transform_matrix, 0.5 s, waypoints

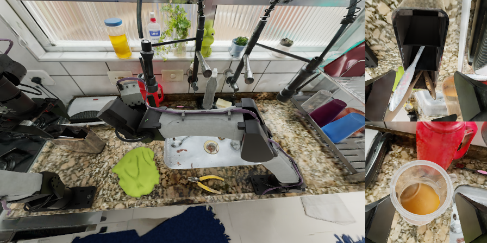R 284 136 163, 95 15 -29, 18 -98 6, 86. L 219 432 163, 0 3 -100, 99 -14 -1, 87. Camera -83 0 561, 60 -7 -79, -7 -100 3
right matrix: 0.272 0.176 0.946 0.284 0.109 -0.982 0.152 0.136 0.956 0.061 -0.287 0.163; gripper: 0.086
left matrix: 0.142 0.990 -0.003 0.219 0.989 -0.142 0.030 0.432 0.029 -0.007 -1.000 0.163; gripper: 0.087

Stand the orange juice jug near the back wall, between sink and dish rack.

right matrix: 0.276 0.202 0.940 0.288 0.074 -0.979 0.188 0.145 0.958 0.018 -0.285 0.166; gripper: 0.031
left matrix: 0.142 0.990 -0.001 0.219 0.989 -0.142 0.029 0.432 0.029 -0.005 -1.000 0.163
